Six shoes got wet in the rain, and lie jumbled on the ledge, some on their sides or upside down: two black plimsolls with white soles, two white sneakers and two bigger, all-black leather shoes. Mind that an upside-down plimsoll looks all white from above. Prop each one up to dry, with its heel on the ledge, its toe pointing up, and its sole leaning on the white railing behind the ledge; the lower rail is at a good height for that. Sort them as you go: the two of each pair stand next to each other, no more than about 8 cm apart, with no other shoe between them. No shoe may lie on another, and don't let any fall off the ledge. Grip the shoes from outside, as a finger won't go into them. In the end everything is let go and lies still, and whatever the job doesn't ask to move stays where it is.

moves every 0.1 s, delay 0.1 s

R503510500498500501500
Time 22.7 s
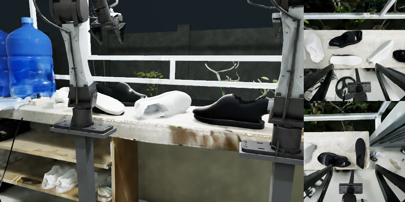C510 R617482449515588545594502465098 L456481507517588545594500465098

R506520499496500501500
R510537499493501502500
R513547497491501503500
R516557495489501503500
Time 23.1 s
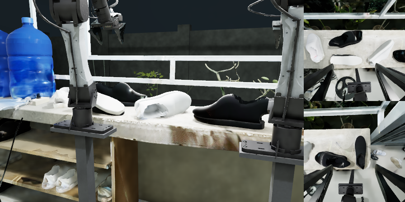C510 R619490450513591541594503465098 L456481507517588545594500465098

R519561496487500503500
R519563496486500503500
R518563495486500503500
R515554495488500502500
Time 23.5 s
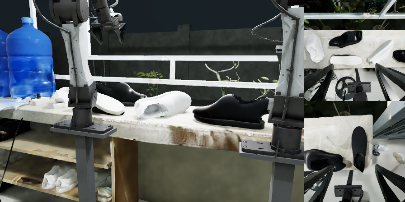C510 R624511450508595529593503463098 L456481507517588545594500465098

R513547495489500502500
R511535496492500501500
R510527496493500500500
R507515496496500499500
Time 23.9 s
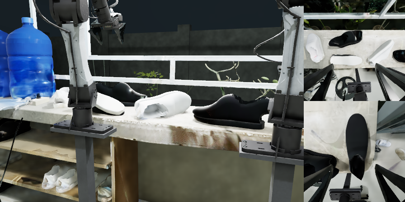C510 R627526449505598519593502462098 L456481507517588545594500465098

R505508497
R504503497
R504502498
R504502498
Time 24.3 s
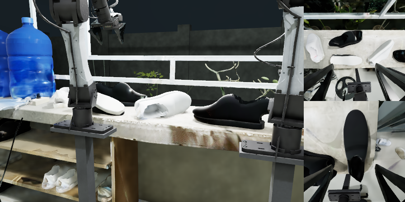C510 R627528449505598517593502462098 L456481507517588545594500465098

R504502498
R503502498
R502502499
R501502499
hold
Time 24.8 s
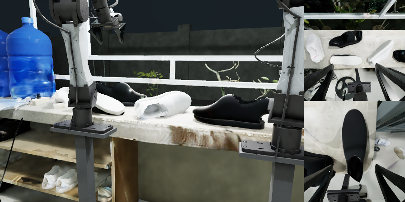C510 R628528448506598516593500462098 L456481507517588545594500465098

hold
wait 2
R501515502
R502530503
R501541502
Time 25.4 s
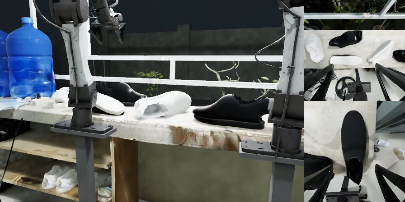C510 R629531449507598517593500462098 L456481507517588545594500465098

R500542502498500502500
R500538503
R499535504
R498524502
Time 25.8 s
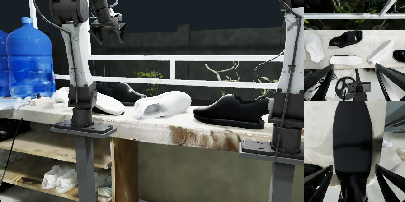C510 R630545451507598517593500462098 L456481507517588545594500465098

R497515501
R498506502
R498502502
R498501501
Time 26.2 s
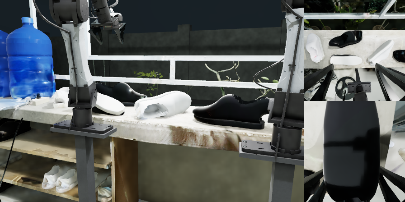C510 R630551451506599516593500462098 L456481507517588545594500465098

R498500501
R498500502
R498500502
hold
R499500501500500500460
R499500501500500500460
R499499501500500500460
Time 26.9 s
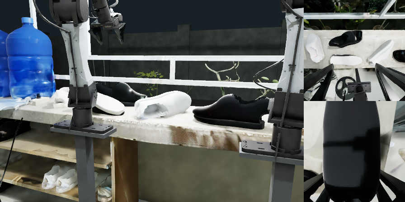C510 R630551451506599516593500462071 L455481507517588545594500465098

R500500500500500500460
R500499500500500500460
R500499500500500500460
R500499500500500500460
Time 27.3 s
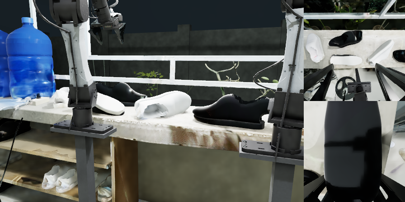C510 R630551451506599516593501462062 L455481507517588545594500465098

R500493500
R500488500
R501471502
R502455502
R505442506503500497490
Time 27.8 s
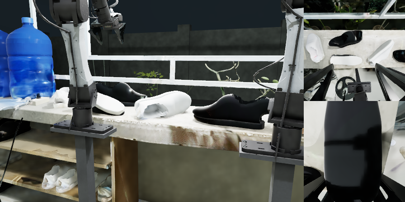C510 R629549449502599511593502462062 L455481507517588545594500465098

R510432513507500494490
R513443517510500493490
R510461515509499494490
R506477511507499496490
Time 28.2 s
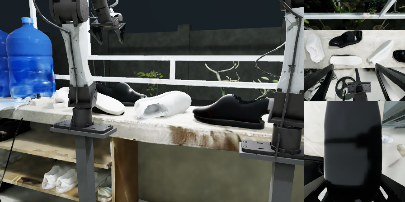C510 R629536449503599510592501462062 L455481507517588545594500465098

R505481509506499496490
R505481509506499496490
R505481509506499496490
R504483508506499497490
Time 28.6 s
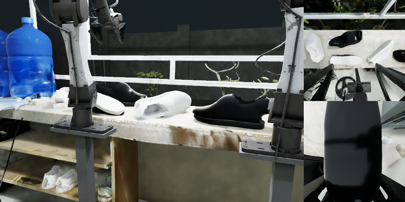C510 R630535449503599511592501462062 L455481507517588545594500465098

R503487506504499498490
R501493503
R500498501
hold
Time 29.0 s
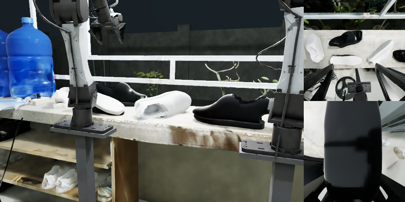C510 R631531451506599515592500462062 L455481507517588545594500465098

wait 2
R501490506505499498490 L494504499497495498500
R503480511509499497490 L487508498494489496500
R503470527517497492490 L477517499489480493500
R502464542523496489490 L473523500485473490500
R486480551527496488490 L472530501482468487500
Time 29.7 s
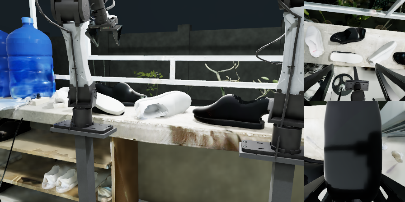C510 R632525456513596526593497463062 L450484506514590541597495478098

R470499553528497489490 L472532503482466485500
R451522543523498494490 L473534503482464485500
R444540531516500499490 L475535503481463485500
R453542524511503502490 L476536504481463485500
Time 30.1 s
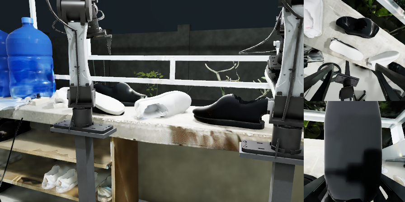C510 R622520477523576561596494472062 L440495507512596526597483516098

R463536520509506502490 L477537504481462484500
R489525526508507501490 L478537504482462485500
R508522532505508501490 L480536505482462485500
R520520534503507500490 L483532506484465487500
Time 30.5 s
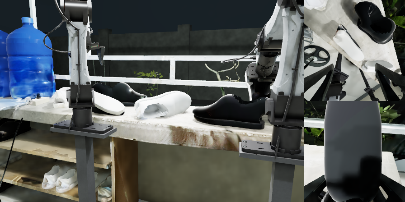C510 R610526489521566572597498474062 L431508508518598510581480555098

R523510539505506498490 L486529506487468489500
R523499543511505496490 L491522505490475491500
R522498541513504495490 L494517504492480492500
R520504532511504496490 L497510504496487495500
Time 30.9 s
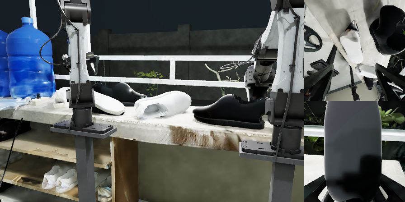C510 R614529502524559577596498472062 L426518509525597501559484579098

R518509525508504497490 L499505503499491496500
R516508515505504498490 L500501502500495497500
R514505509504504498490 L499500502500496498500
R513502504503504499490 L499500502501497498500
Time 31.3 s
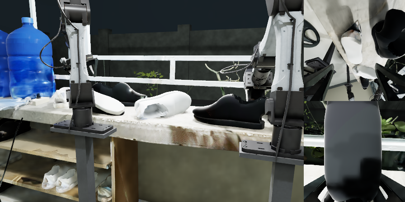C510 R616531510525552582596498472062 L426519509528596500553485583098

R513501503502504499490 L499500502501497498500
R512503502501504499490 L499500502
R512503502501504499490
R512503502501504499490
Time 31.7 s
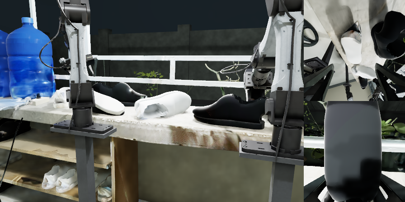C510 R616531510525551582596498472062 L426519509529596501551483584098

R512503501501504499490
R511502501501504499490
R510501500500504499490
R510501499500503499490
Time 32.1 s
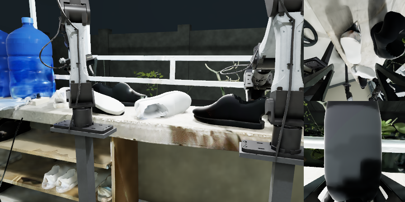C510 R616531511525550583596498471062 L426519510529596502551483585098

R509500499500503499490
R509500499500503499490
R509500499500503499490
R509500499500503499490
R509500499500503499490
R509500499500503499490
R509500499500503499490
R509500499500503500490
R509500499500503500490
R509500499500503499534 L499508497501498497500
R509500499500503499534 L498516495502496494500
R508501498500503499526 L503521495501497494500
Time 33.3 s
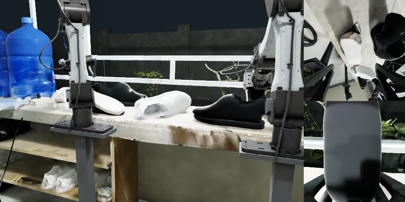C510 R618530512527548583595498470081 L425522509531595502549482585098

R496511495497500501500 L509520498502499496500
R487507486496498502500 L515525501
R483501477496498502500 L519529501
R478491462497498502500 L520529501
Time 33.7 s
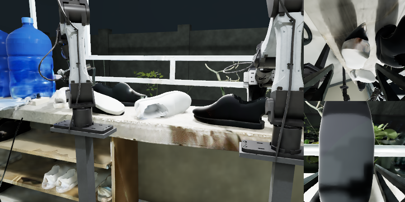C510 R621528511531548582594497466095 L425532509534594505545480587098

R476480453 L521527501
R475477452 L516518501
R474479455500497502500 L513511499
R475489463499497502500 L509504500
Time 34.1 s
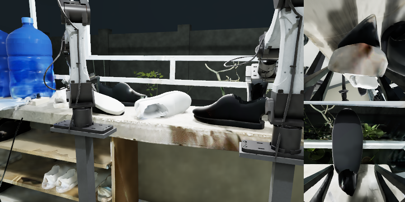C510 R618520497532548582594496465095 L429541509534594505545479587098

R476496471498496502500 L508501501
R481505482497497502500 L507500501
R484510488497497503500 L507500501
R486513492497497503500 L507499501
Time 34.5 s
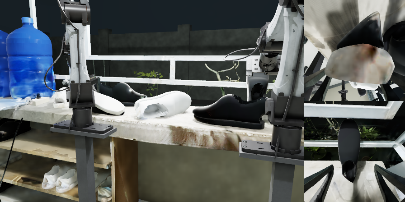C510 R615514490533546582594496465095 L430542509534594505545479587098

R486514492497496503500 L507499501
R486513493497496502500 L505499501
R486512493497496502500 L503499501
R488509496498497502500
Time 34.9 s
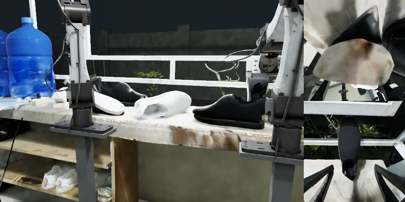C510 R614516489532548582594496465095 L431542509534594505546479586098

R492505498499497502500
R495503499
R497501500
R498501500
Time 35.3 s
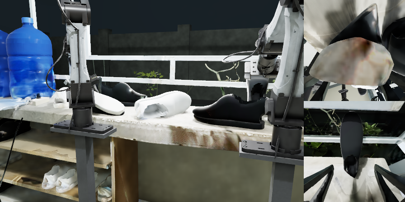C510 R612517488530549582594497467095 L432542509534594505546479586098

hold
hold
L500500500500500500460
L500500500500500500460
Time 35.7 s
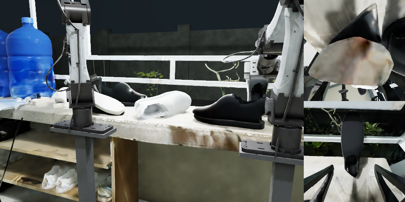C510 R612518488529549582595497468095 L432542509534594505546479586088

L500500500500500500460
L500500500500500500460
L499500500500501501460
L499500500500501501460
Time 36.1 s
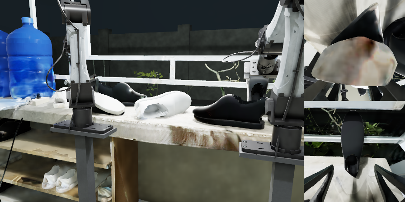C510 R612518488529549582595497468095 L432542509535594505546479586053

L499500500500501500460
L499500500500501500460
L499494501
L499487501
L499471502
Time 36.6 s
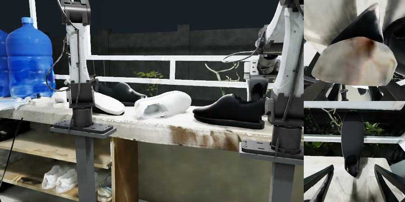C510 R612518488529549582595497468095 L432542509535594504546479587053

L498456504
L497445510505500502490
L496439512508500502490
L497453511508500502490
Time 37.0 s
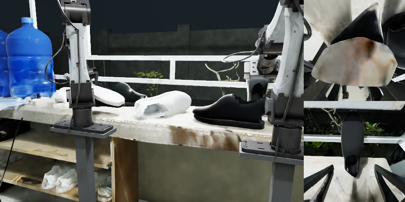C510 R612518488529549582595497468095 L432532507536593498546484588053

L498469509509500502490
L499481506507500502490
L500484503505500501490
L500484503505500501490
